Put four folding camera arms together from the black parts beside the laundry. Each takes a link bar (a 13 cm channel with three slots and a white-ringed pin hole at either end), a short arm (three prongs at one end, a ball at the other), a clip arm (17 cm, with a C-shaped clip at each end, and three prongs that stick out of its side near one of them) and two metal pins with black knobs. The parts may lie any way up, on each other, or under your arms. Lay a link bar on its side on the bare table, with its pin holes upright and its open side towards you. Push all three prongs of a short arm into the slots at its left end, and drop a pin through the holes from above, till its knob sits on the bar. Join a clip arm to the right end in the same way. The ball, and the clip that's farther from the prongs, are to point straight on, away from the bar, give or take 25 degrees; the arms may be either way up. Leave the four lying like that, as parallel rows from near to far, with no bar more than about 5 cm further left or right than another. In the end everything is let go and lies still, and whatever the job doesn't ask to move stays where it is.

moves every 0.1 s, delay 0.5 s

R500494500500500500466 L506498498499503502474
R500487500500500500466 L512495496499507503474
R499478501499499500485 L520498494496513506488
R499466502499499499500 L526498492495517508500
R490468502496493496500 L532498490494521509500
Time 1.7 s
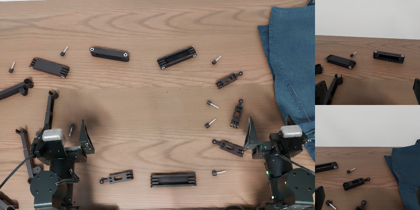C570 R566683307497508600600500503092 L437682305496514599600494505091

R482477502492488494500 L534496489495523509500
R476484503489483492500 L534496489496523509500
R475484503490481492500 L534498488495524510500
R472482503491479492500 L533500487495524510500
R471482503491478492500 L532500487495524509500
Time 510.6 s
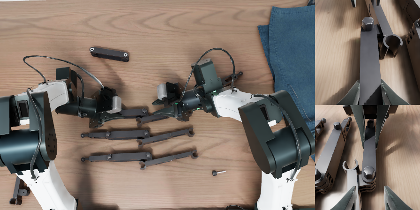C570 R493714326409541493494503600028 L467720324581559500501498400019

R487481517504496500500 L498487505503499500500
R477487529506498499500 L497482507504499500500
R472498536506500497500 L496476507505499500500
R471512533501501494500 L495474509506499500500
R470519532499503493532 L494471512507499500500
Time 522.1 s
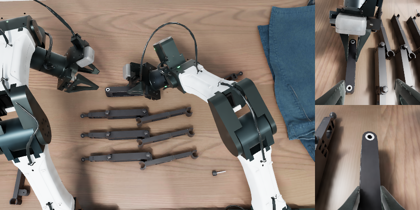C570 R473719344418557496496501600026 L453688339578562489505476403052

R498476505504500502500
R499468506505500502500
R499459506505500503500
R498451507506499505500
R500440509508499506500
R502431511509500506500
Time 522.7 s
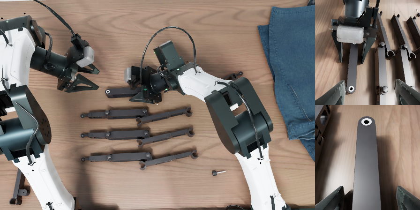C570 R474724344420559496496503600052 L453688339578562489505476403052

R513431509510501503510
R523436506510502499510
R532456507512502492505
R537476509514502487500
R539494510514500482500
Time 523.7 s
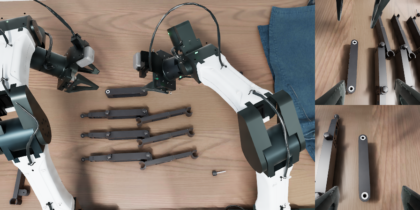C570 R487701345427568505500493600062 L453688339578562489505476403052

R541490513513495481500
R541490513512493480500
R541489514511492479500
R541488515511491479500
R542489515510491479500
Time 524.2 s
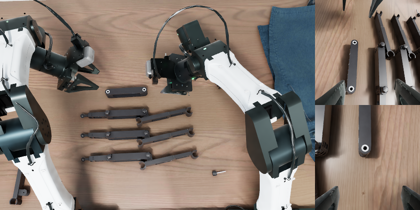C570 R502706345446584508495488599062 L453688339578562489505476403052

R542492512507490479500
R542494511505489478500
R541499511503489479500
R538504509501489481500
R531508507500491484500
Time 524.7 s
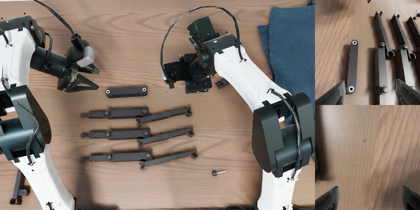C570 R519708346471595510483485597062 L453688339578561489505476403052

R526510506499492486500
R522509505498492488500
R519508504497493489500
R513506505498495492500
R511505506499496494500
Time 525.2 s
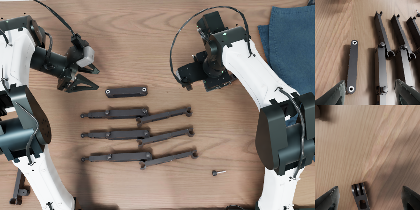C570 R534706348495599512468487594062 L453688339578561489505476403052

R510504505499496494500
R511505504498496494500
R511506504498496494500
R511506504498497494500
R510505504498497495500
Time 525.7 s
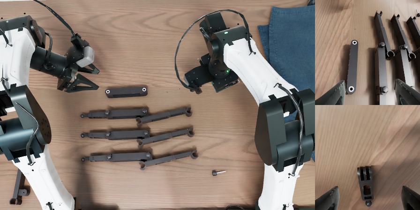C570 R541709348508599510459494591062 L453688339578561489505476403052

R507505504498498497500
R504504504
R503503504
R502503504
R501503504
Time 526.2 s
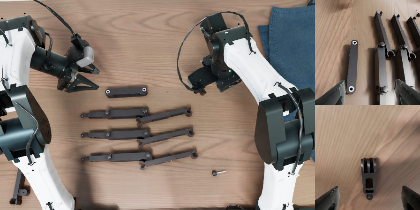C570 R544709348515598510454498589062 L453688339578561489505476403052

R501503504
R501503502
R501502501
hold
hold
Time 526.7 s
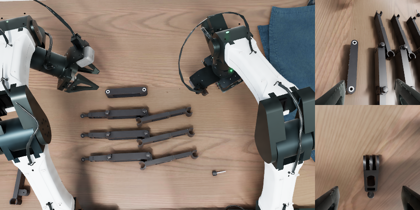C570 R545709349516598509453499589062 L453688339578561489505476403052

hold
hold
R501509498499500499500
R502518496498500499500
R503518495
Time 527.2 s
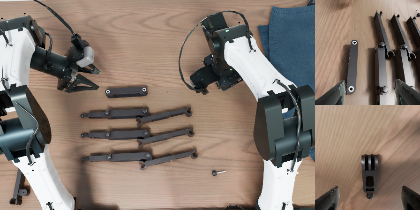C570 R545710349516598508453500588062 L453688339578561489505476403052

R503520495
R503520497
R503517496
R503517494
R503517494
R502517495
R502517495499500500500
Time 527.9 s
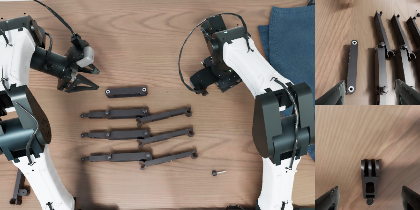C570 R546714350517598508453501588062 L453688339578561489505476403052

R502516496
R502515496
R502515496499500500500
R502513495
R502510493
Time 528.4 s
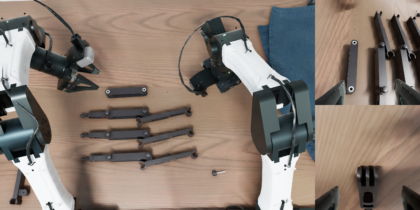C570 R546718350516598508453501588062 L453688339578561489505476403052

R502509493
R501508493
R501508493499500500493
R501508494499500500493
R501505495499500500486
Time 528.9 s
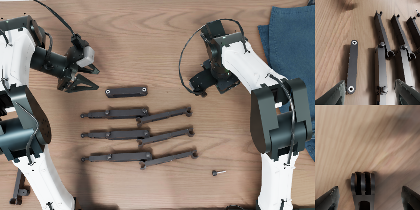C570 R546721351516598509453499588062 L453688339578561489505476403052

R500501498500500500486
R500500499500500500486
R500499500500500500486
R499499500500500500486
R499499501500500500486
R499499501500500500486
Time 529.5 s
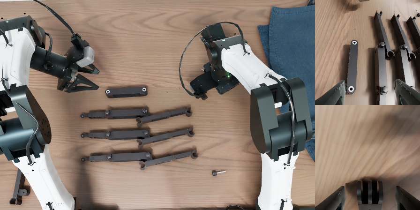C570 R547723350516598508453501588047 L453688339578561489505476403052

R500499501500500500487
R499499501500500500488
R499499501500500500493
R499499501501500500493
R499499501501500500493
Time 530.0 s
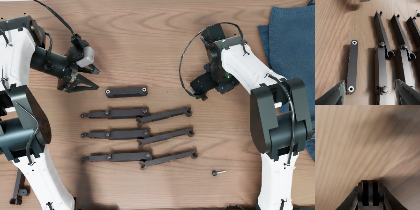C570 R547723350517598508453501588022 L453688339578561489505476403052

hold
R499492503502500500490 L512508499
R499484505503500501490 L524517498
R499484505503500501490 L523513498
R497474509505500501490 L518498498
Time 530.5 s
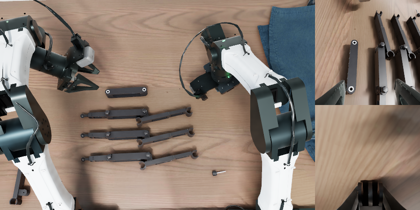C570 R547723350517598508453501588021 L453688339578561489505476403052

R496465510506499502490 L508489501
R491455504507500502490 L503488503504499501500
R487448497508500502490 L503488503504499501500
R482447499513507503490 L503488502504499501500
R476452503517513504490 L503488502504499501500
R476460501517518504490 L503488502504500501500
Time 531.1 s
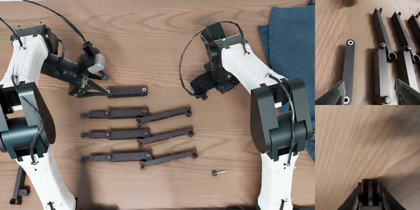C570 R547722350517598507453502588021 L459695337578561486504472404052

R479467498516522505490 L503492501
R481469497516523506490 L502497501
R482470496516524507490
R482471495516524507490
R482472494516524508490
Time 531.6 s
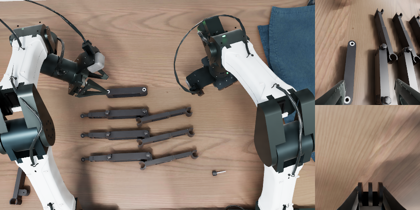C570 R542709349515598514458493591021 L459694338578561488506474404052

R483478493515523509490
R483483492514523509490
R484486493514523510490
R483487495514523511490
R483486495515523513490
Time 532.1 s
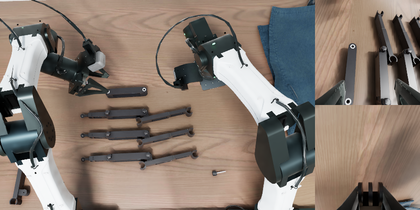C570 R534700347515595527483475595021 L459693338578562489505475403052

R483484496516523514490
R483483495515522515490
R483483495515522515490
R484483495514521516490
R484483495514521517490
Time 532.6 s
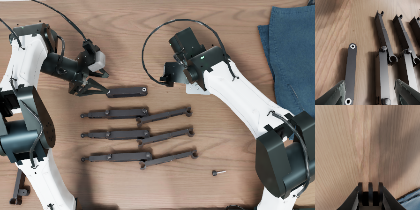C570 R527699345514592538511461591021 L459693338578562489505476403052

R484482496514521518490
R484482496514521518490
R484482495513520519490
R485483495513520519490
R485482495512519520490
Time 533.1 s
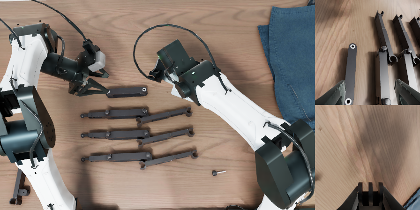C570 R519697344510586549539451578021 L459693338578562489505476403052

R485482495512519521490
R485482495512519521490
R485482495511518522490
R485482495511518522490
R486482495510517523490
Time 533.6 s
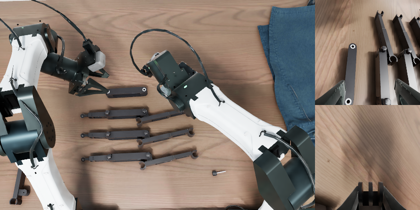C570 R512696343505580560564452559021 L459693338578562489505476403052

R486482495510517524490
R486482495509517524490
R486482495509516524490
R486482495509516524490
R487484495508515524490
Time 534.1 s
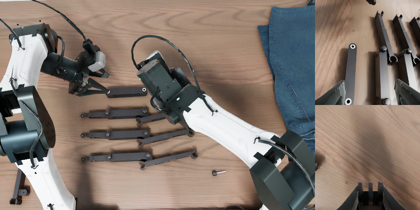C570 R504695342499573568585464539021 L459693338578562489505476403052

R487484495507515525490
R487485494507514525490
R487486494506514525490
R488490493505514525490
R488494494504513525490
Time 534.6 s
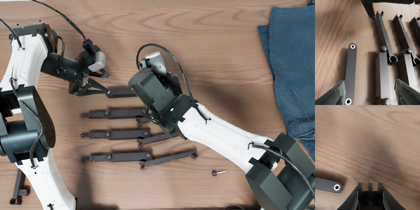C570 R497693341493565575597486521021 L459692338578562489505476403052

R489501494503513524490
R488507494502512523490
R488512494501512523490
R487517493501511523490
R487517493500511523490
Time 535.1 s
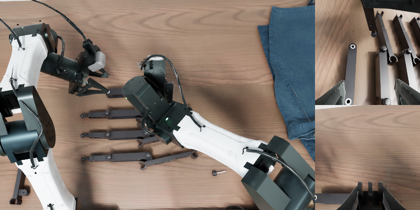C570 R490691340486556582599515506021 L459692338578562489505476403052

R488516493500510523490
R489515494500510523490
R491514495500509520490
R493513495499507517490
R494509495499506516490
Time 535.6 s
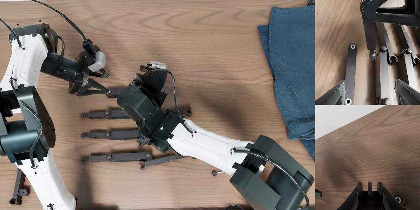C570 R482692340480547586589546495021 L459692338578562489505476403052

R494505496500506516490
R495505496500505513490
R495506496500505513490
R495505496500505514490
R496505495500505512490
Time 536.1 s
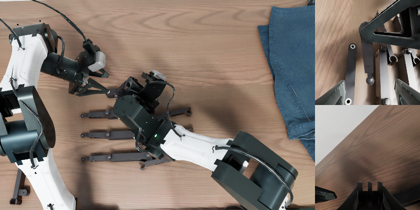C570 R477695339476540589572568489021 L459692338578562489505476403052

R499506495499503507490
R501507495499502504490
R502506496
R502506496
R501506496
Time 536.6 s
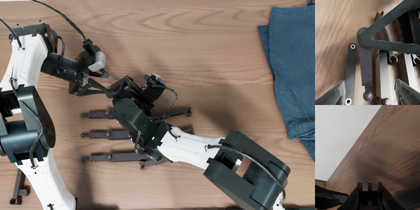C570 R473695340474533591557581487021 L459692338578562489505476403052

R501505497
R500503497
hold
hold
hold
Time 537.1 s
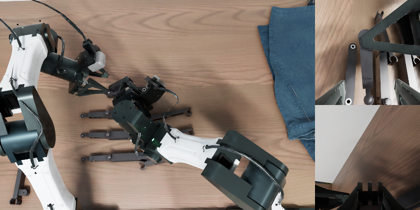C570 R473695339474533591552584485021 L459692338578562489505476403052

hold
L505503498500499500500
L509507496
L511509492498498499500
L511511491495498499500
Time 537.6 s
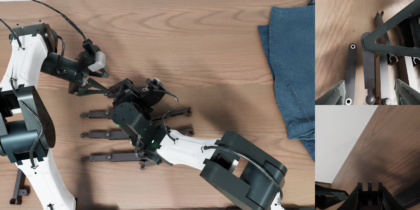C570 R473696338474533591552584485021 L459692338578562489505476403052

L511511491494497498500
L511510492495498498500
L511509492495498498500
L510508492495498498500
L508508492495499498500
L508508492495499498500
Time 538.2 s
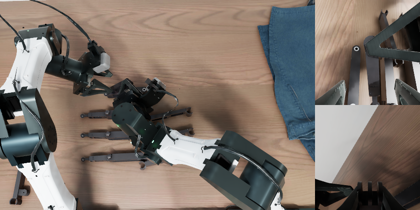C570 R473696338474533591552584485021 L462694339577563492506481402052

L508508494496499498500
L508509493496499498500
L505507493496499498500
L503505492495499498500
L502504493496499498493
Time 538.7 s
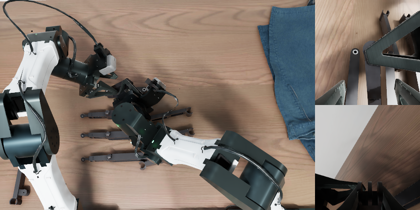C570 R473696338474533591552584485021 L465697338577563492507480402052

L502504493496499498493
L502504493496499498486
L502503495497499499486
L501502497498499499486
L501501498499500499486
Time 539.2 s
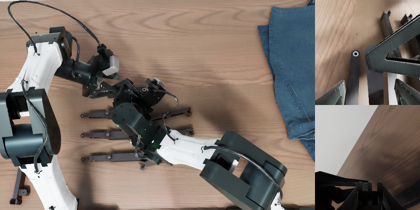C570 R473696338474533591552584485021 L467698338577563492507480402050

L500500499500500500486
L500500500500500500487
L500500500500500500489
L500500499500500500491
L500500500500500500492
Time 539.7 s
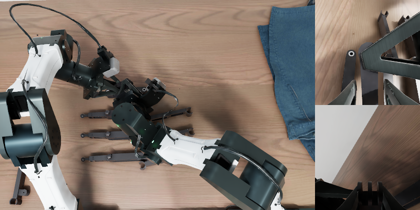C570 R473696338474533591552584485021 L467699337578562491508477403026

L500500499500500500495
R500499501500500500520
R500499501500500500520
R500499501500500500513
hold
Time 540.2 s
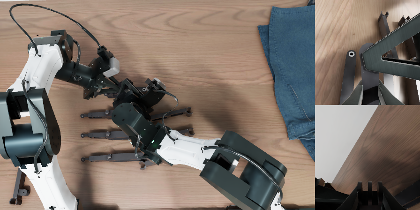C570 R473696338474532591552584485021 L467699337578562491508476403013

hold
hold
hold
hold
R501494495
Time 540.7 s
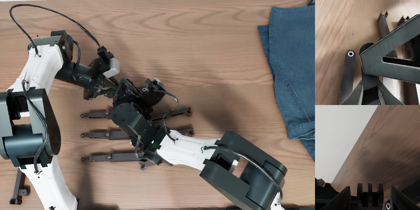C570 R473696338474533591552584485039 L467699337578562491508476403013

R502490489
R503485482501499501500 L499494502502500500490
R504478477502499503500 L499488504
R509468479503501505500 L498481506504500500490
R514465481503502505500 L498475508505500501490
R515478491502499497500 L488477507504499503490
R513492499500496489500 L479482504502498505490
R509502503499492484500 L469500505504500511490
R504503504498488483500 L459515508507502516490
R502498504499489487500 L463518507507503516490
